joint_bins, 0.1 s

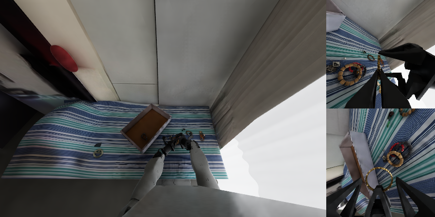R joints 15 1 6 90 -78 -28 -33, 460 -86 160, 53 35 -77, -62 -46 -63, 80. L joints -11 2 -20 -68 39 1 33, 444 -59 157, 69 -70 -17, -37 -54 76, 7. Torso joints -205. Base. Camera 159 58 1041, 59 0 -81, 0 -100 0

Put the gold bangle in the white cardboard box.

130 128 126 134 126 126 126 229 128 128 128 128 128 128 128 4 128 128 128 128
